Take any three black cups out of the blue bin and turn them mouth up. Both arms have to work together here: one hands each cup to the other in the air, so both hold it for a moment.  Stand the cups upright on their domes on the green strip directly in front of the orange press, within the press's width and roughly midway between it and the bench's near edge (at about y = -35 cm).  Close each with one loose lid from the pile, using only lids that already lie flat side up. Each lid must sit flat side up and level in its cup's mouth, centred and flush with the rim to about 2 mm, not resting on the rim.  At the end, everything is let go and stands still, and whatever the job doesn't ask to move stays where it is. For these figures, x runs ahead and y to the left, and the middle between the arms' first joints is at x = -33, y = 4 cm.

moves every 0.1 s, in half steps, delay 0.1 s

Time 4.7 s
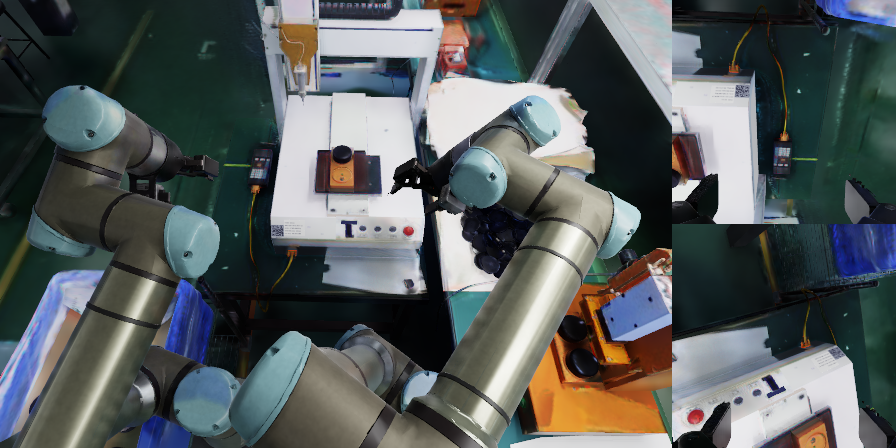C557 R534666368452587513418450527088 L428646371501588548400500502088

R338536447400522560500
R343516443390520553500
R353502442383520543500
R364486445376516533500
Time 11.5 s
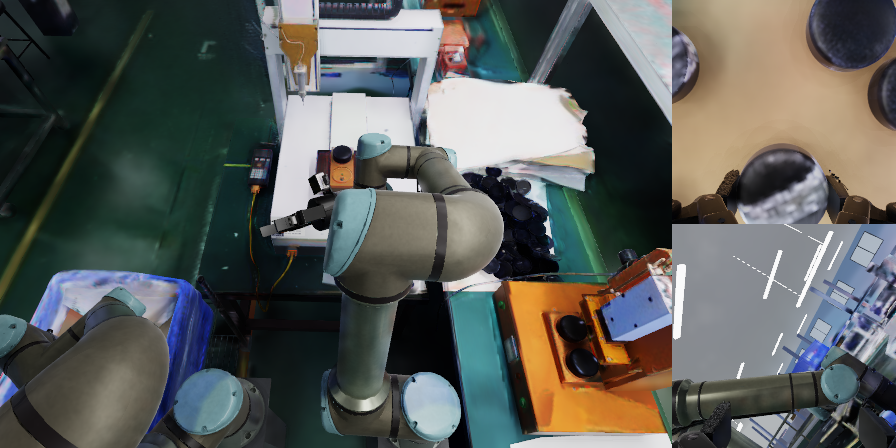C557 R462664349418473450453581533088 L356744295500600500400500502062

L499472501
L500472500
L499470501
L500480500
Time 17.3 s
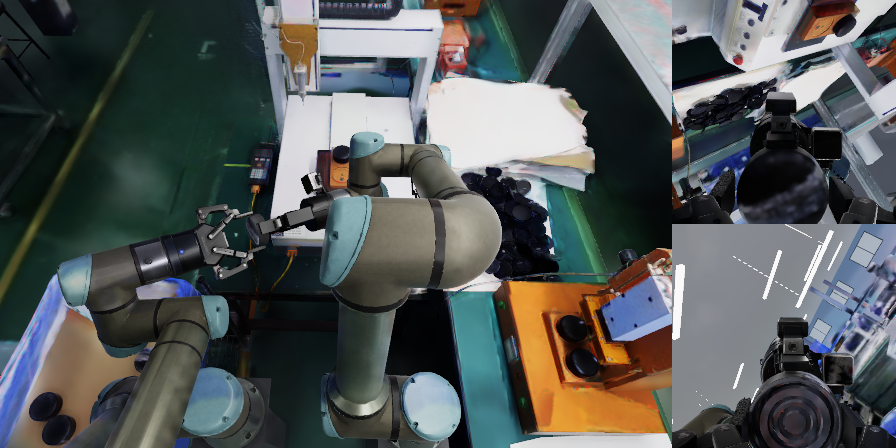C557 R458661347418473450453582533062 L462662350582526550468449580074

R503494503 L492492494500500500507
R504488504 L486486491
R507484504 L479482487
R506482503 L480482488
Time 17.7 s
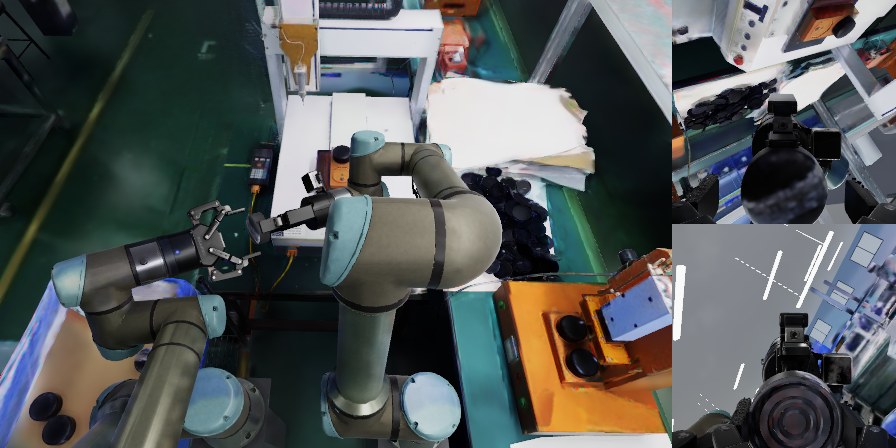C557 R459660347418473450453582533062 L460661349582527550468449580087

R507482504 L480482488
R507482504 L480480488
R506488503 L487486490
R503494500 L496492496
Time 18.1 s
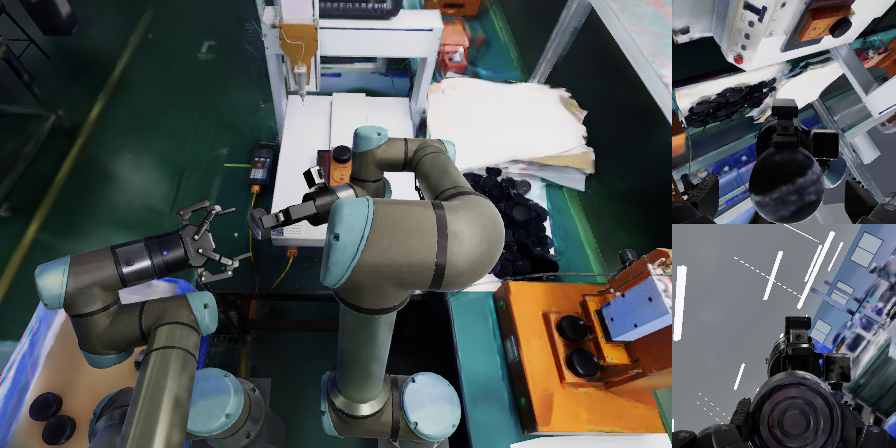C557 R460657348418473450453582533062 L457658347582527550468449580087

hold
hold
hold
hold
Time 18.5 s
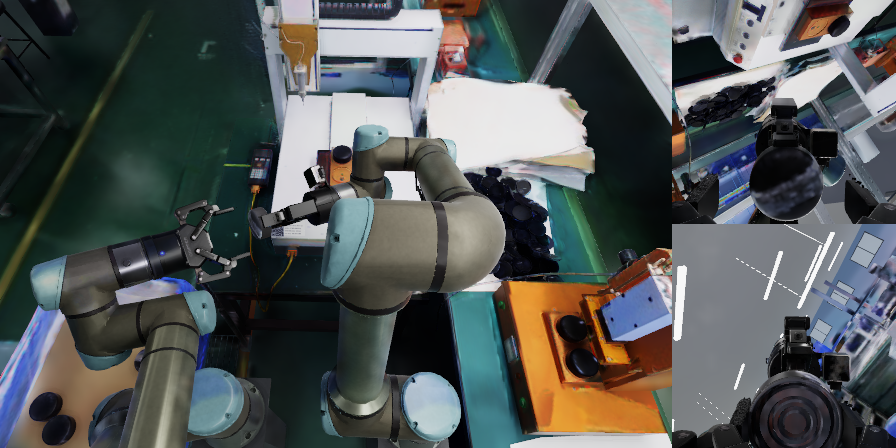C557 R460657348418473450453582533062 L456657346582526550468449580087

R503500500503500500490
R517504500510504502490
R535508499518508505490
R557514498530512508490
R571520496539516509490
R585528493551520510490
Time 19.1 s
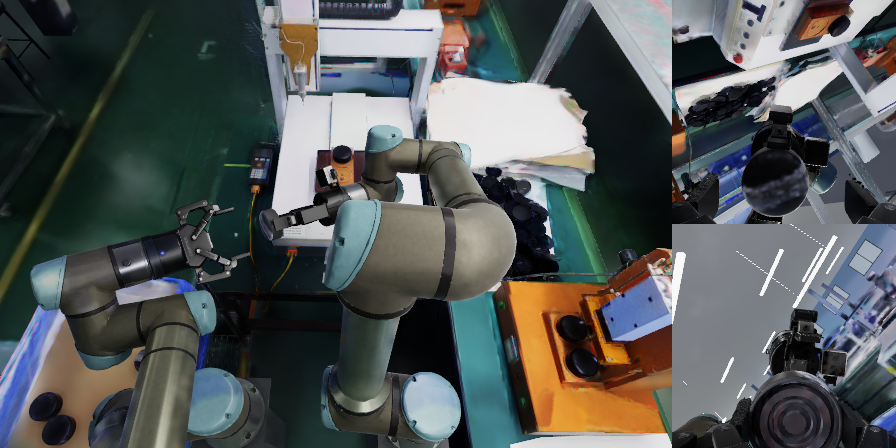C557 R467658348416477451452575546062 L457657346582526550468449580087

R595538489559522507490
R604548487566522503490
R609562481572522497490
R614576480577522493490
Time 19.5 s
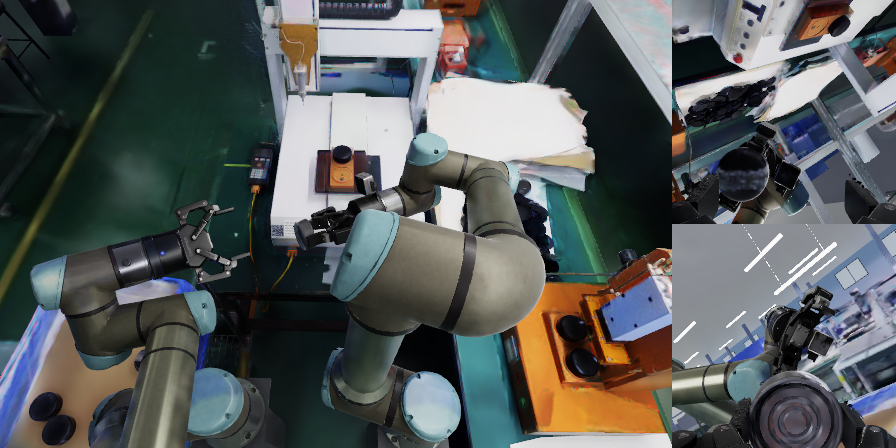C557 R484665346410492456458550576062 L457657346582526550468449580087

R616590477579522487490
R621600478580522479490
R622610477578520469490
R628618477576518461490
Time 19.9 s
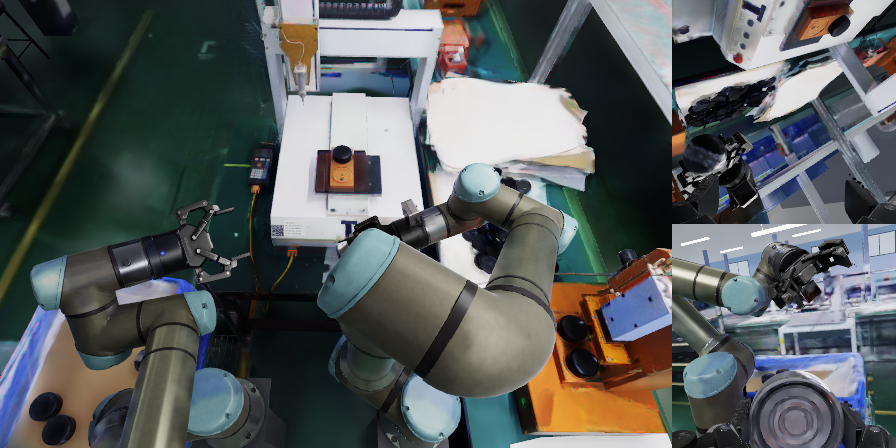C557 R506682342406519471473510596062 L457657346582526550468449580087

R632626476569514453490
R639626472562514446490
R644626468551512440490
R648620458544512436490
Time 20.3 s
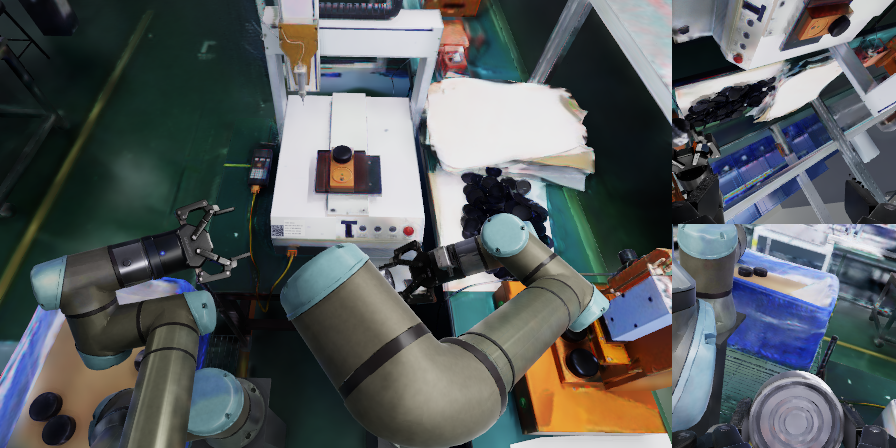C557 R530704337416554495479476595062 L457657346582526550468449580087

R650614451531510434490
R648602438521508433490
R643590429510508435490
R635578418501508438490
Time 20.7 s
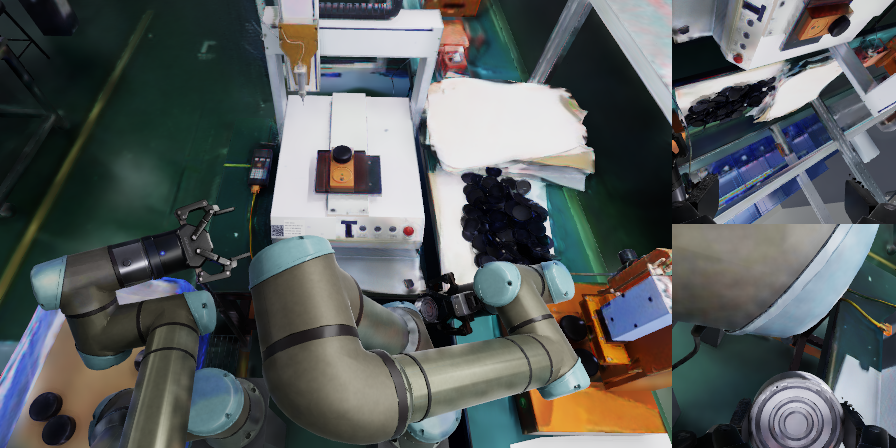C557 R557724328445583513472468591062 L457657346582526550468449580087

R621566412495508443490
R607554409490508449490
R590544408485508456490
R575534414484508463490
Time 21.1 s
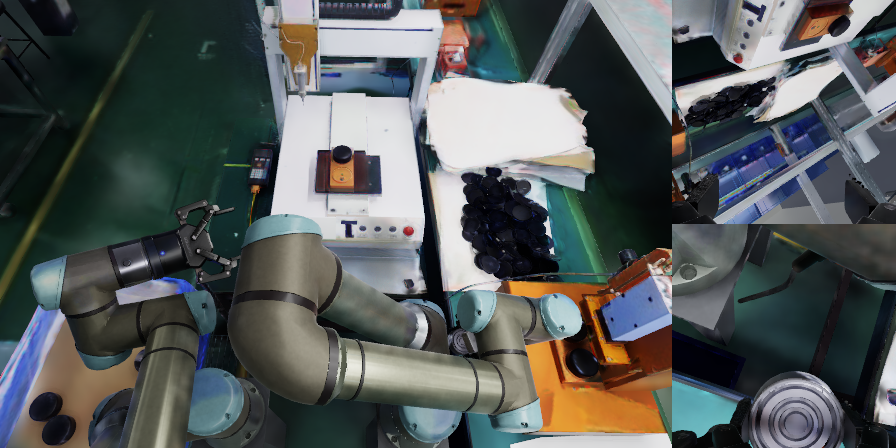C557 R578736312478597512468482593062 L457657346582526550468449580087

R560524421484508469490
R545516434485506476490
R529512450488506484490
R516508471492502491490
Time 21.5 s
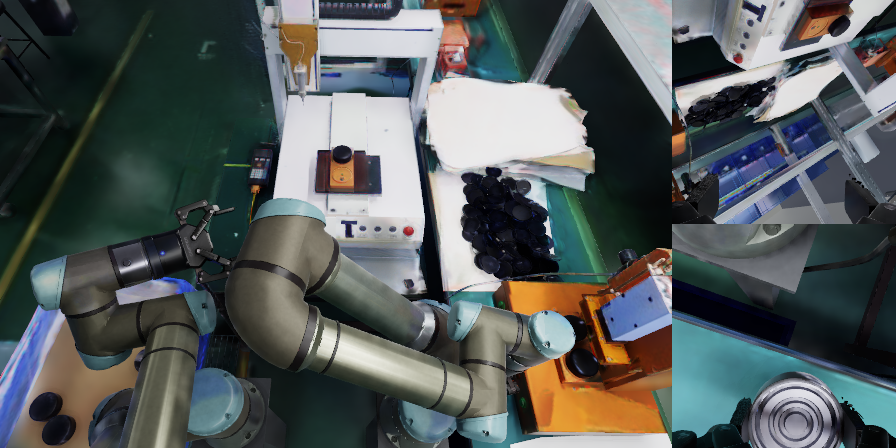C557 R590740297498600501471498596062 L457657346582526550468449580087

R504504487
hold
hold
hold
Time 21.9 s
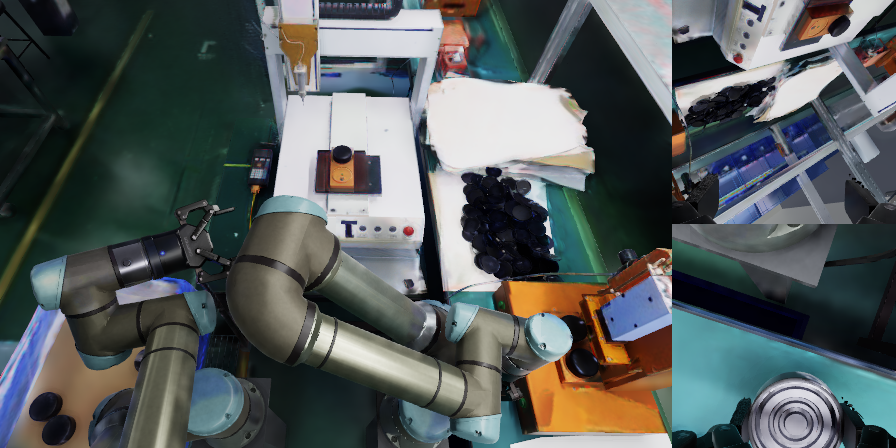C557 R590740296500600500471500596062 L457657346582526550468449580087

hold
R501512501
R504522504
R503532503
R500532503
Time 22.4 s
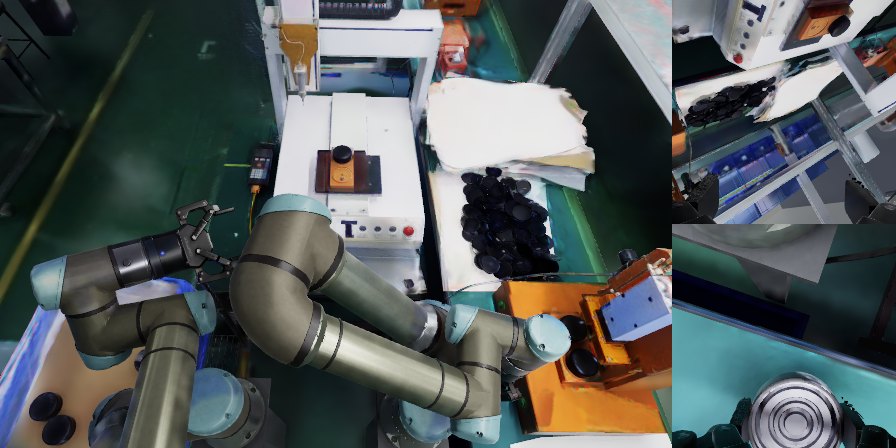C557 R591743296500600500471500596062 L457657346582526550468449580087

R500522500
R500514500
R500510500
R499512501
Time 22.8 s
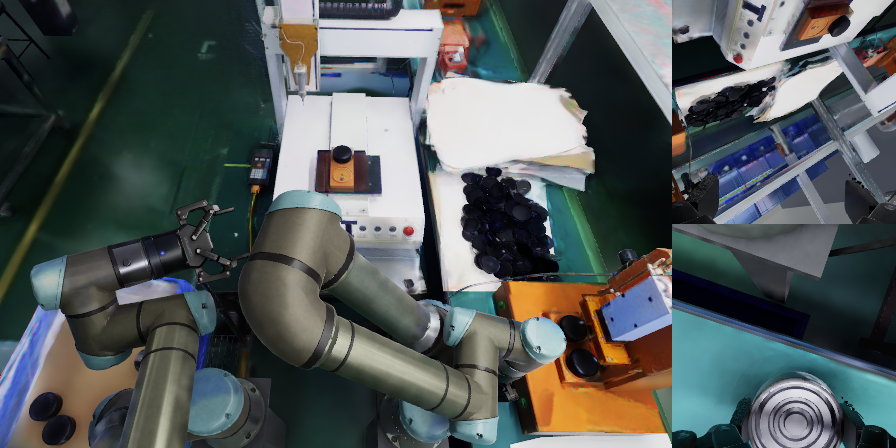C557 R591746296500600500471500596062 L457657346582526550468449580087

R500510500
R500506500500500500514
R500502500500500500508
R500498500500500500508
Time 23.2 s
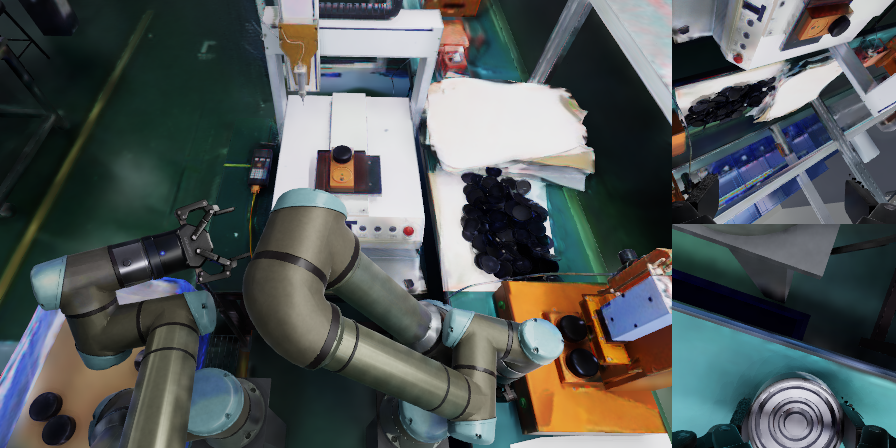C557 R591748296500600500471500596065 L457657346582526550468449580087

hold
R500488500
R501478501
R501472501
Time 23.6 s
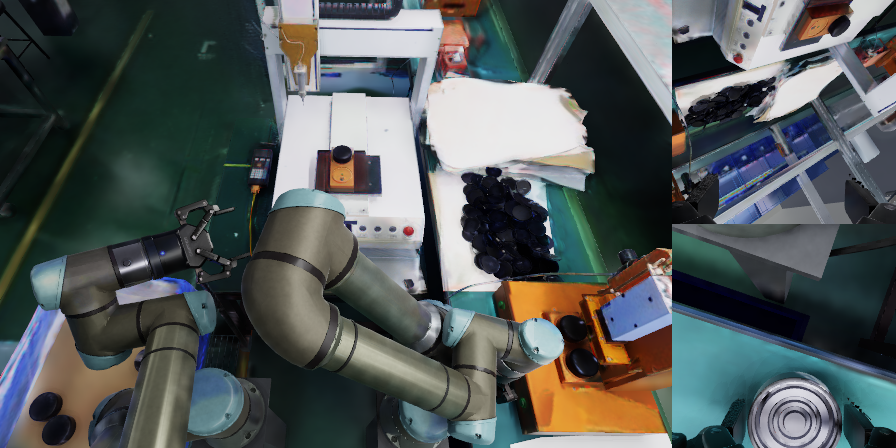C557 R591747296500600500471500596070 L457657346582526550468449580087

R501472501
R501472499500500500508
R501472499500500500508
R501472499500500500508
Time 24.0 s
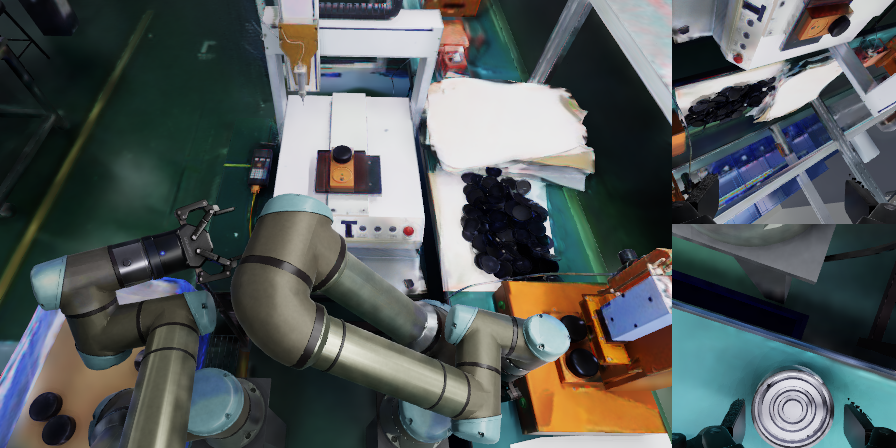C557 R591742296500600500471500596074 L457657346582526550468449580087

R500472500
R500480500
R500492500
hold
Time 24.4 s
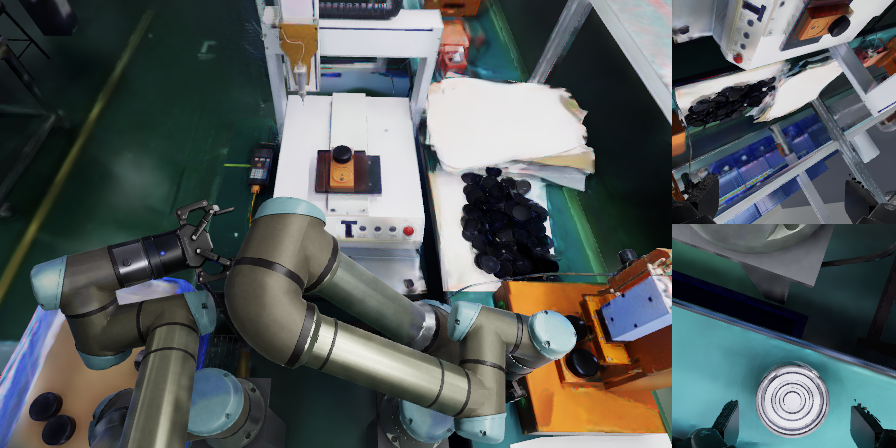C557 R591738296500600500471500596078 L457657346582526550468449580087

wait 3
R503492506500492500500
R508468520500472500500
R517436544500442500500
R521408568500414500500
R521392591500396500500
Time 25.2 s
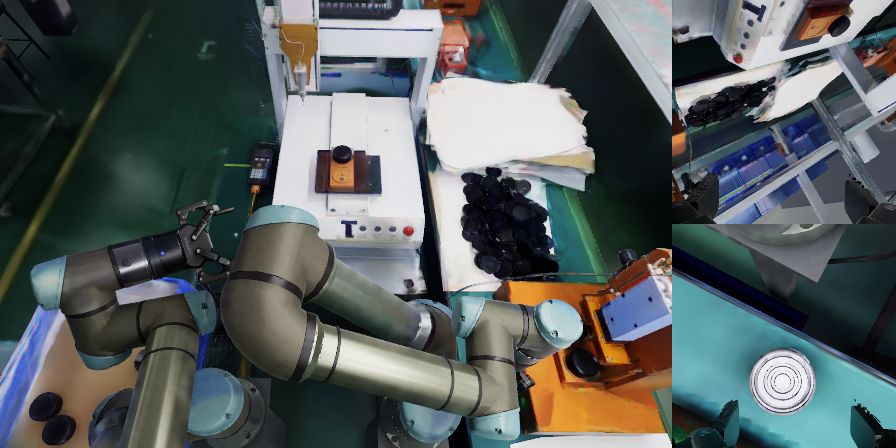C557 R593731301500600500450500587078 L457657346582527550468449580087

R515386608500388500500
R506388616501388501500
R496402614501398501500
R490422596500418500500
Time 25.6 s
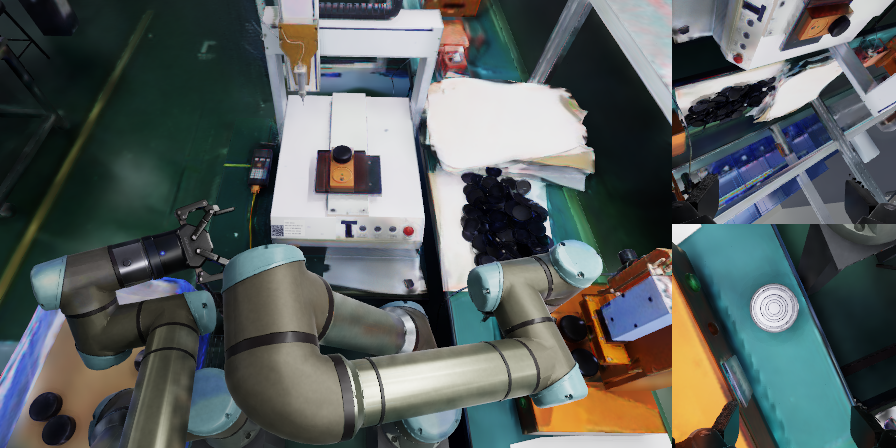C557 R595711319500600500407500536078 L457657346582527550468449580087

R490450565500446500500
R494476528500476500500
R498494507500494500500
hold
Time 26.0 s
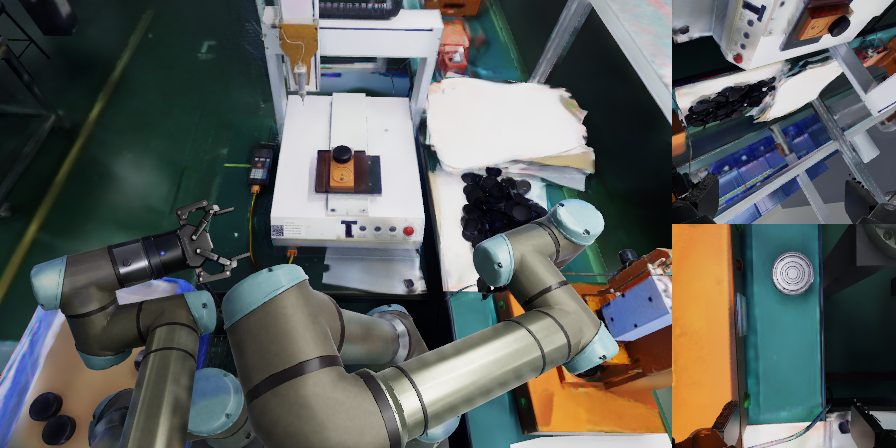C557 R594703330500600500400500506079 L457657346582526550468449580087

hold
hold
hold
R504502504500494500500
R518508522501482499500
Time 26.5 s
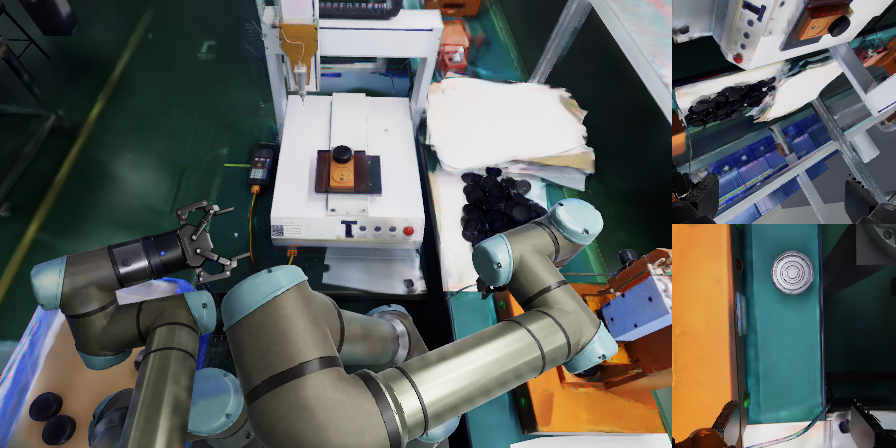C557 R594703330500600500400500506079 L457657346582526550468449580087

R534520545501464499500
R551532570501448499500
R556548590501436499500
R559562607501428499500
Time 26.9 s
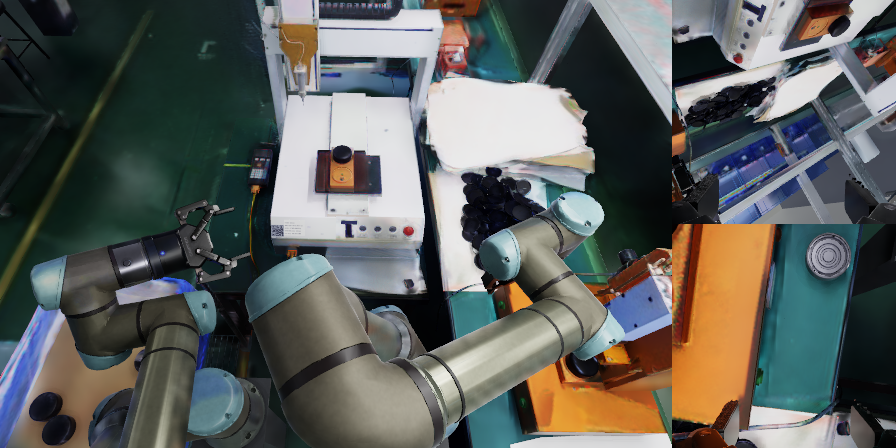C557 R600707338501600500402501482079 L457657346582526550468449580087

R551576617501424499500
R541586618501422499500
R529590611501428499500
R516586598501436499500
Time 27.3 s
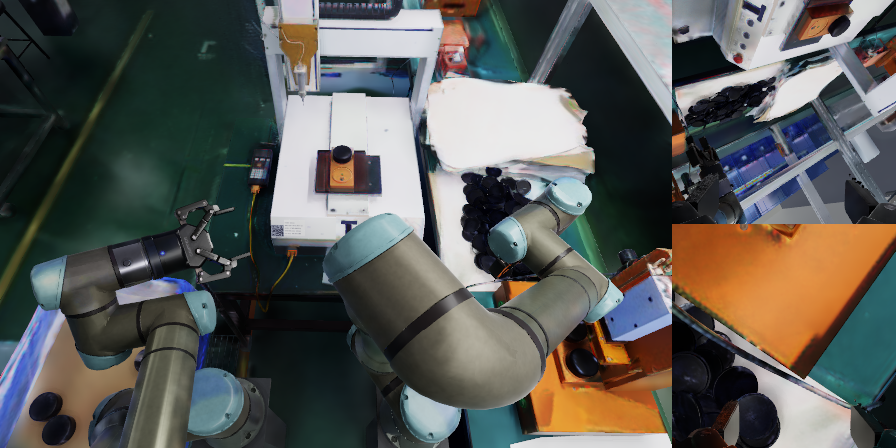C557 R609721359501600502420502440079 L457657346582526550468449580087

R508570578501450499500
R503546550503468500500
R502520523501486501500
R501504507
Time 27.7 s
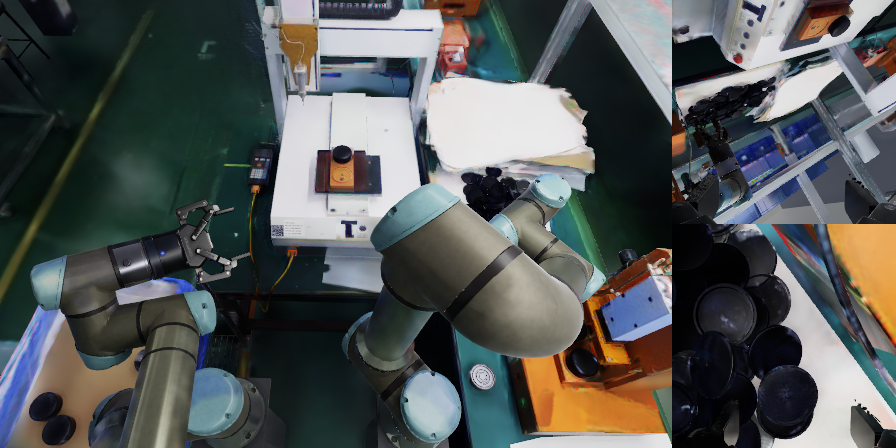C557 R610733371501600503440503420079 L457657346582526550468449580087

hold
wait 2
L490506507497496500500
L463522525489482503500
L418546551476464504500
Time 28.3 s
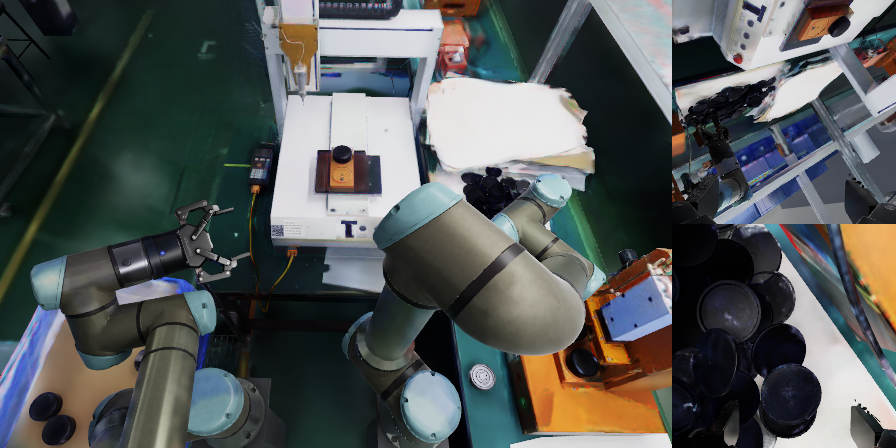C557 R611733372501600503441503419079 L455659348581528552466451580087

L368572568462444506500
L320598570450430503500
L277622551441416502500
L241642513435406499500
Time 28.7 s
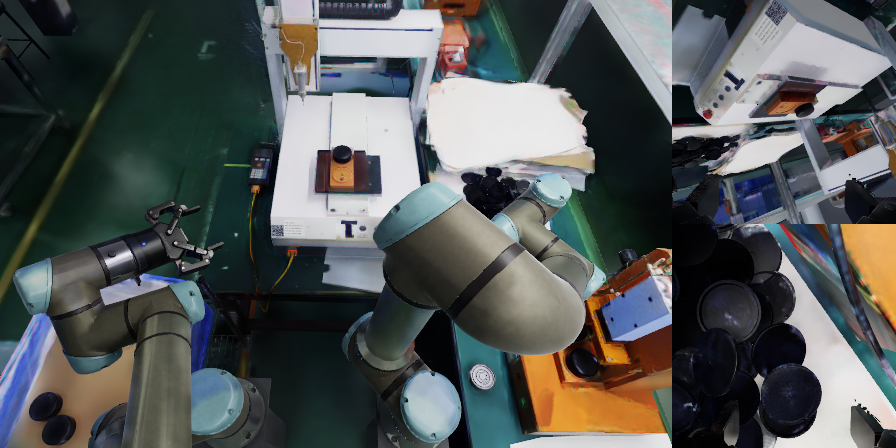C557 R611733372501600503441503419079 L431672358559544567441468574087

L221656460428398497500
L316602455453432498500
L319604416452432496500
L313616369446424493500
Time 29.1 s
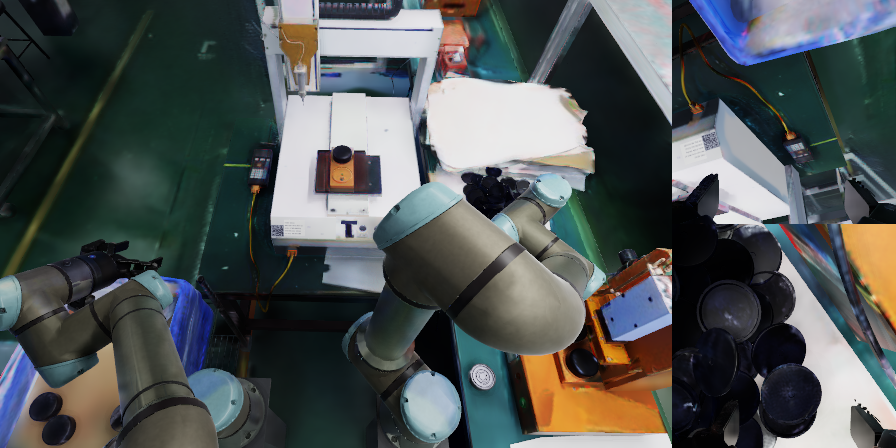C557 R611733372501600503441503419079 L390695354523570568409491540087

L333606378451432492500
L359598350452432491500
L374600314449430488500
L387588331456436489500
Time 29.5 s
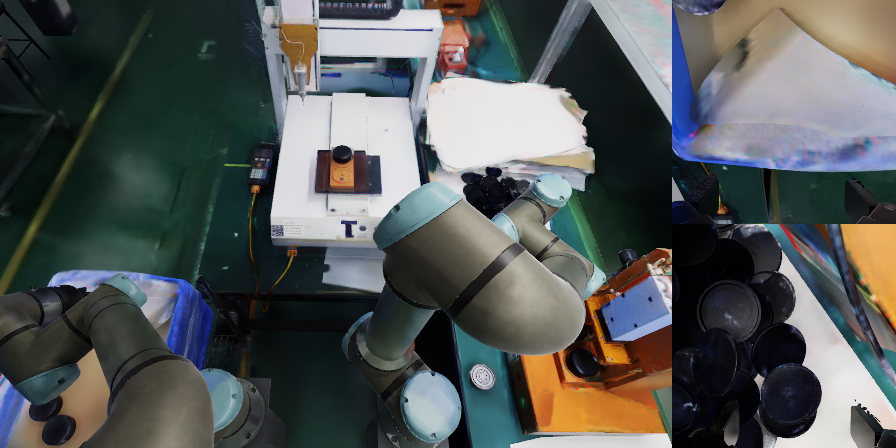C557 R611733372501600503441503419079 L362714330502587549400502500087

L421574326459444489500
L442568312458444488500
L443584253447430482500
L473564290456442484500
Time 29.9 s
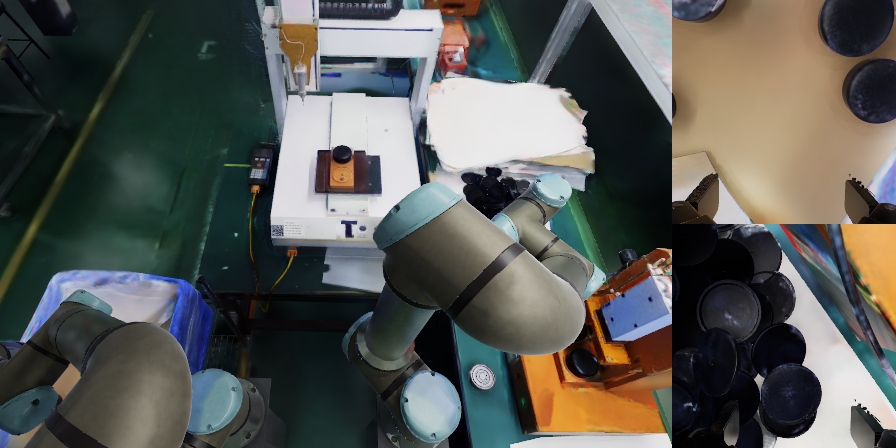C557 R611733372501600503441503419079 L346729294496598520409504460087

L492544341469458488500
L499524401480474494500
L501510455492488497500
L499500487
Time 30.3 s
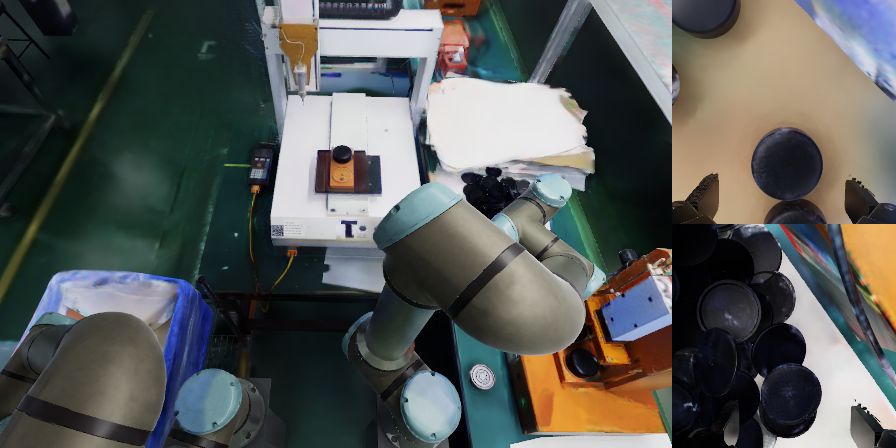C557 R611733372501600503441503419079 L344737268500600501421501438087

hold
hold
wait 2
R500510500 L500508500500500500491
R500520500 L500518500500500500491
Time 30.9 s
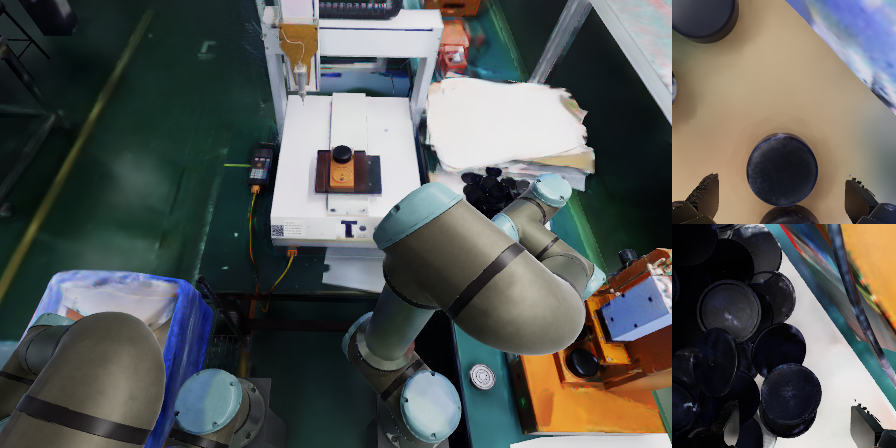C557 R611733372501600503441503419079 L344737267500600500422500437087

R500528500 L500524500500500500492
R500530500 L501524499
R500528500 L501524499
R500528500 L501526499
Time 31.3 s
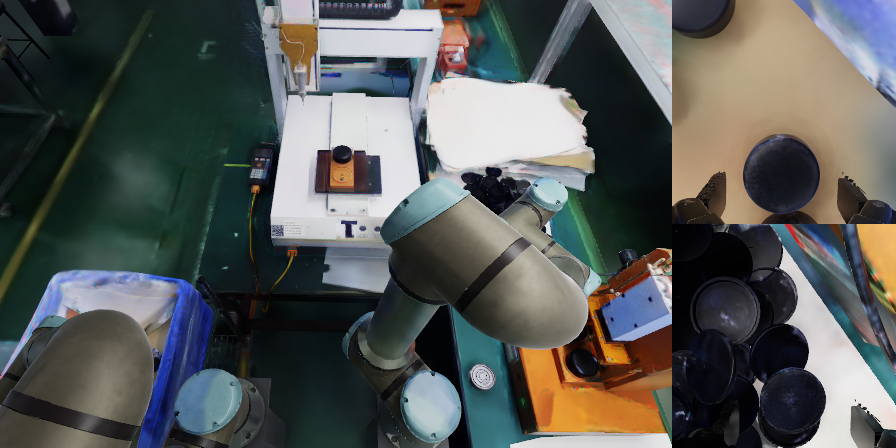C557 R611737372501600503441503419079 L344741267500600500422500437079

R500528500 L501526499
R500530500 L501524499
R500524500 L501520499
R499518499 L503518500
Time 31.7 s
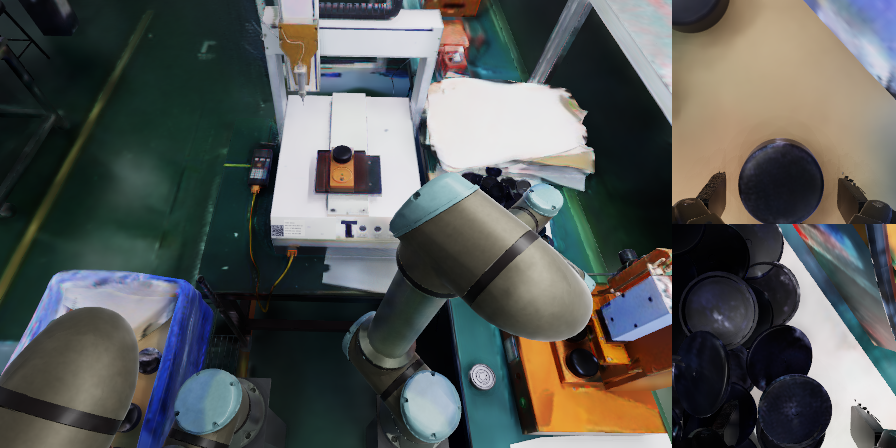C557 R611742372501600503441503419079 L344745267500600500422500437079

R499512499 L503514500
R499512499 L503512500
R500508500500500500460 L500506500500500500460
R499504499500500500460 L500502500500500500460
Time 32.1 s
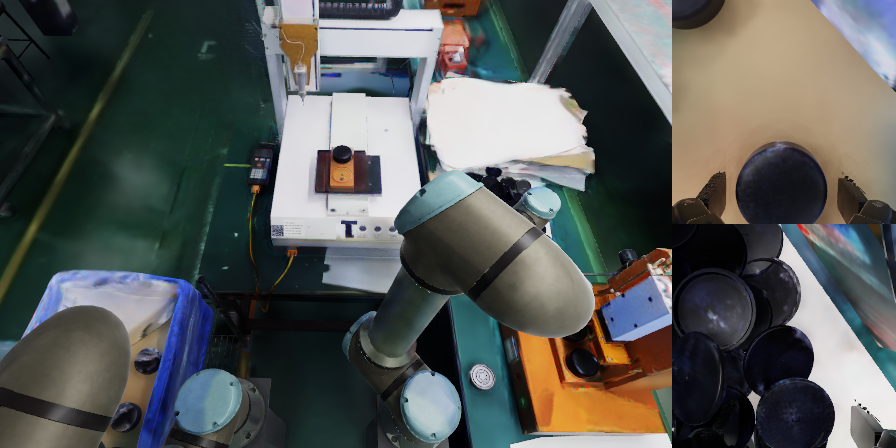C557 R611744372501600503441503419078 L344747267500600500422500437079

R499500499500500500460 L500498500500500500460
R499500499500500500460 L500498500500500500460
R500500500500500500460 L500496500500500500460
R500500500500500500460 L500496500499500501460
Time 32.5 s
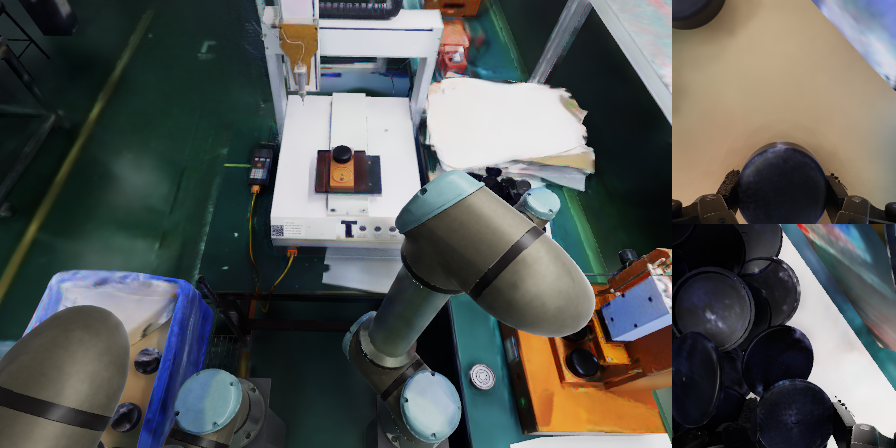C557 R611745372500600503441503419054 L344747267500600500422501437061

R500498500500500500460 L500490500
L500488500
R500486500 L500482500
R500474500 L499478501
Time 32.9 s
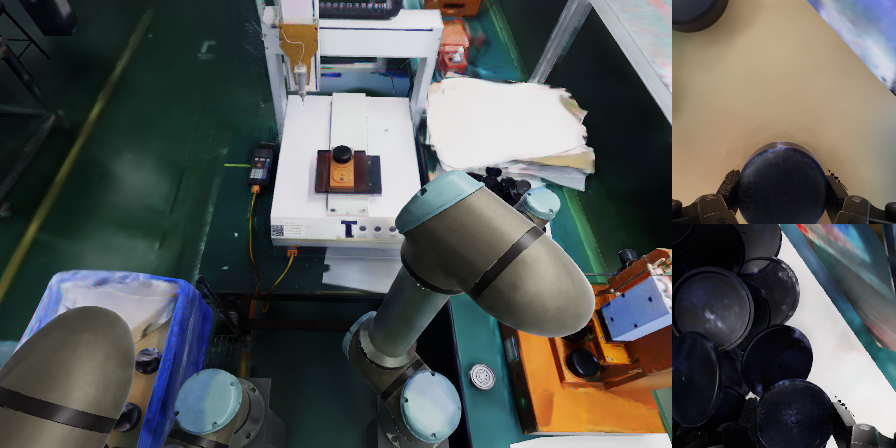C557 R611744372500600503441502419054 L344746267500600500422500437061

R500466500 L499474501
R500466500 L500474500
R501468501 L500476500
R501466501 L500476500
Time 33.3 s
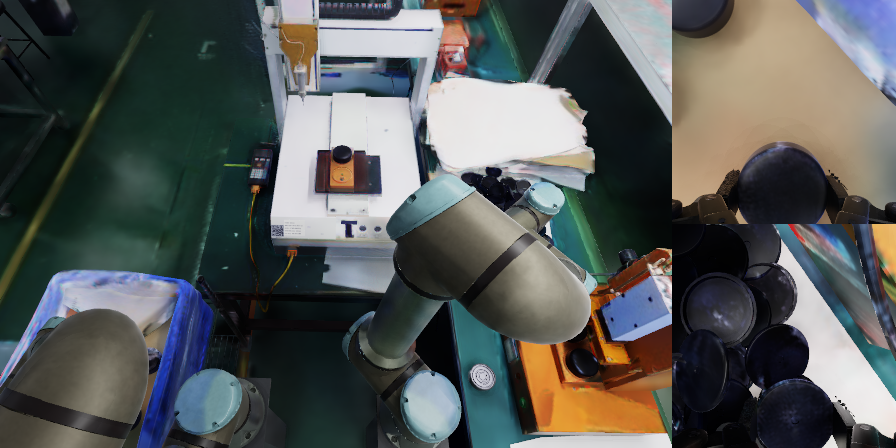C557 R611739372500600503441502419054 L344742267500600500422500437061

R501466501 L499476501
R500466500 L497474500
R500478500 L497482500
R500490500 L500492500
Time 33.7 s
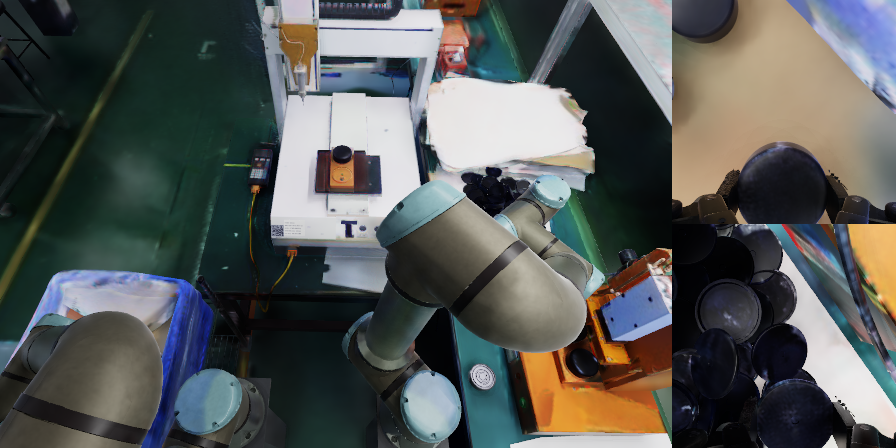C557 R611733372500600503441503419054 L344738267500600500422500437061

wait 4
L498496513503504500490
L498486552511514503490
L499470612522530509490
L509452671536546515490
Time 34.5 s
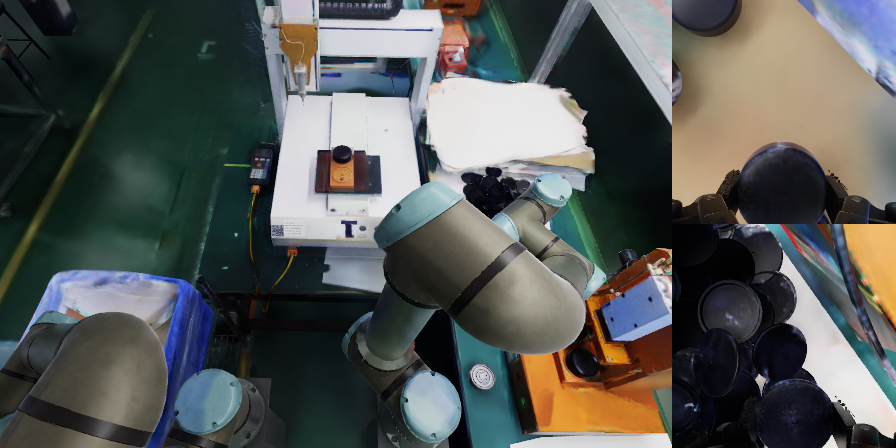C557 R611733372500600503441503419054 L344736272499600504419501441061

L531432717545560518490
L566410750555572517490
L608388768562584518490
L584422674542558512490
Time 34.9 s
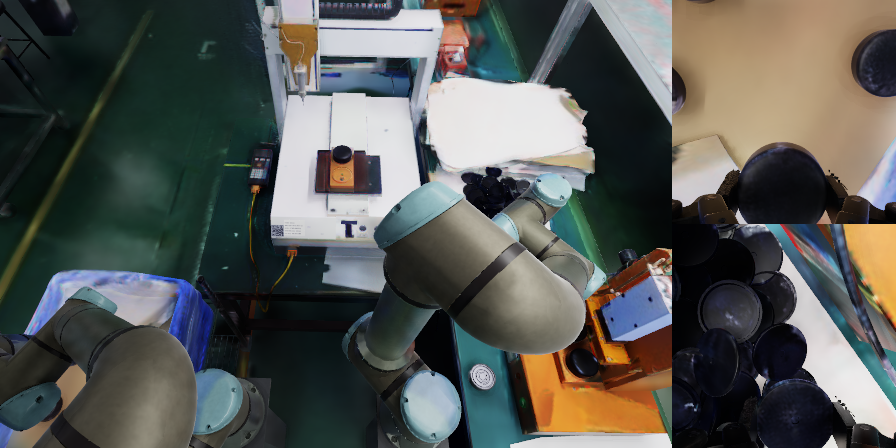C557 R611733372500600503441503419054 L353720317497592538402504483061

L617410665545562512490
L661390664552574511490
L648400646547566508490
L670394614548570507490
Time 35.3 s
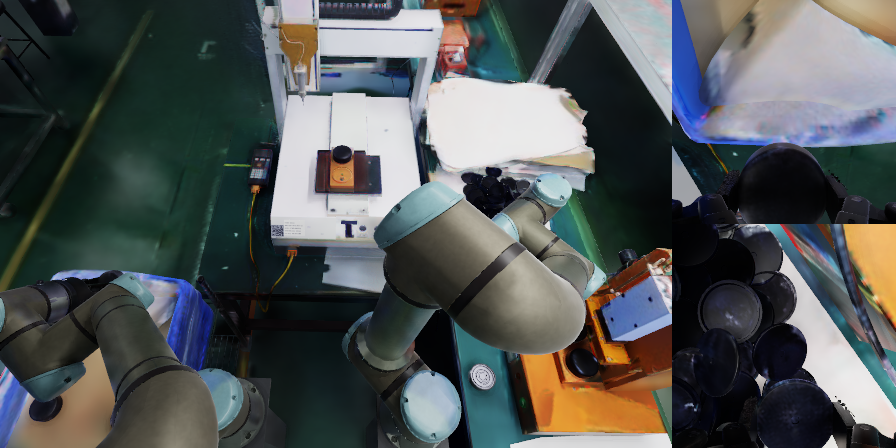C557 R611733372500600503441503419054 L375704344510579560402497520061

L702380586555576505490
L685392574549570505490
L685398533547566502490
L695394504548572501490
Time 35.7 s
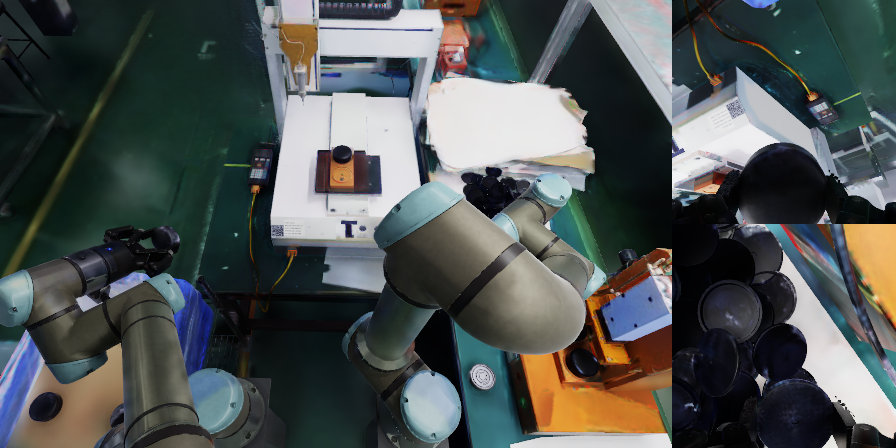C557 R611733372500600503441503419054 L406686359536560572419482555061

L755362477566594500490
L716382442558584497490
L670408426547568497490
L620432432534552495490
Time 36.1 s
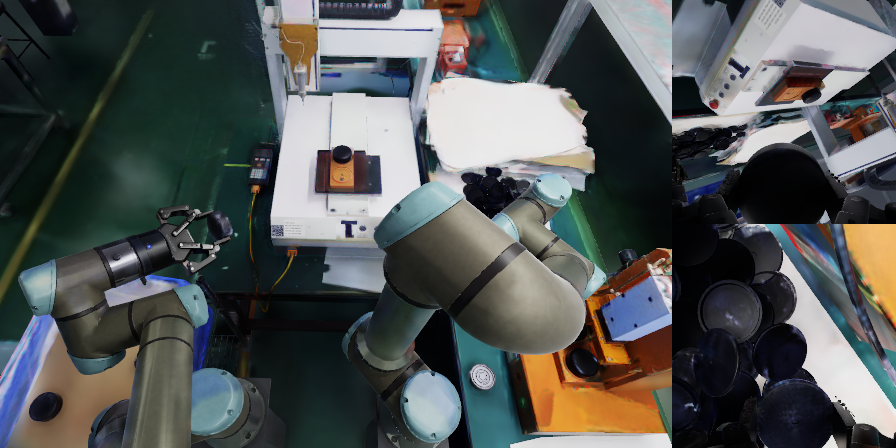C557 R611733372500600503441503419054 L444665353571535561453458578061

L573460452521532496490
L532484478510514499490
L509496495
hold
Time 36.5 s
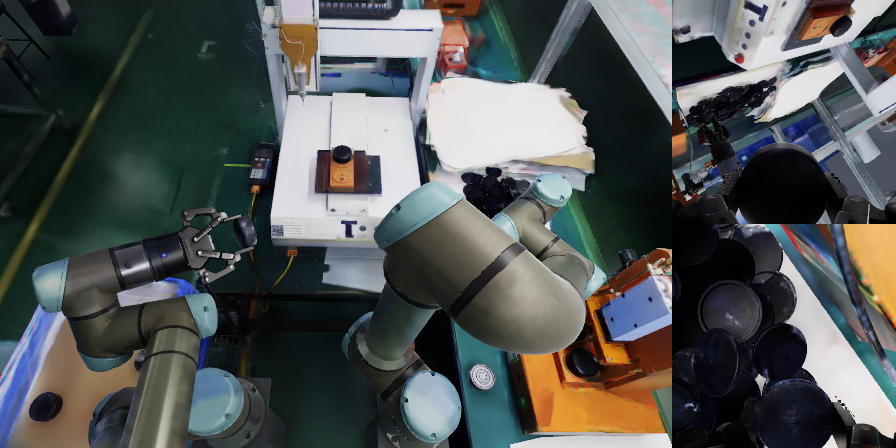C557 R611733372500600503441503419054 L457658346582527550468449580061

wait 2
R500494494500504500490
R501474475500518500490
R497448445500536500490
R489426416499552501490
